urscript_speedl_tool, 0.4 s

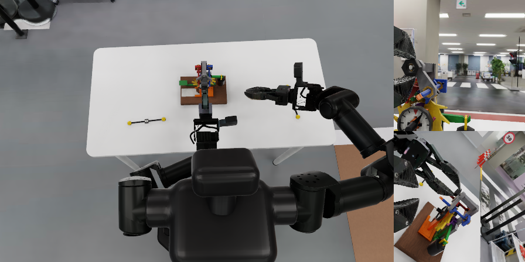R 200 1008 484, -90 35 26, 43 59 68, 17. L 24 1042 555, -3 1 100, 3 100 0, 25. Camera 1250, -1 95 30, 100 1 0

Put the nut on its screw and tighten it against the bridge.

speedl(in_tool([0.000, 0.000, 0.000, 0.00, 0.00, 0.00]), a=5) # right
rq_move(208) # right
speedl(in_tool([0.002, 0.000, 0.007, 0.00, 0.00, 0.00]), a=5) # left
rq_move(255) # left
